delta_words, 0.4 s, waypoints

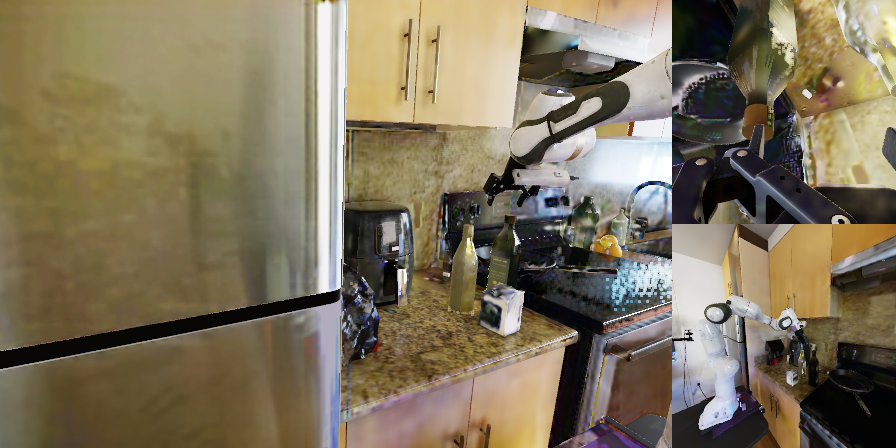R 512 162 1026, -2 88 48, -100 -3 0, 88. Camera 507, 0 22 98, 100 -1 0

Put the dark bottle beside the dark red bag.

R right 44 down 5 away 19 tipnear 3 cw 1 tipright 2
